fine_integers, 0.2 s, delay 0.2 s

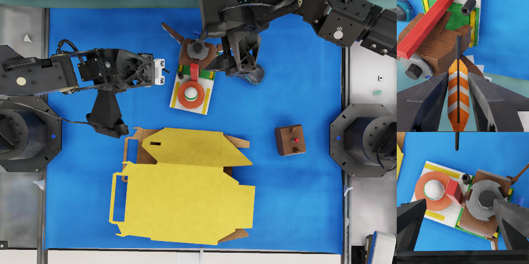R 183 -25 203, -13 58 -80, 99 15 -5, 64. L 155 100 186, 30 -44 -85, 20 90 -40, 17. Camera 3 -3 722, 2 0 -100, 2 -100 0
18257,-2488,20261,-16965,-19476,-5007,6353,15502,9995,18639,1794,27234,-6198,1686

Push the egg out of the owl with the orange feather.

18671,-2698,19994,-15977,-19798,-5699,6370,14414,7816,18058,5971,27069,-4205,0
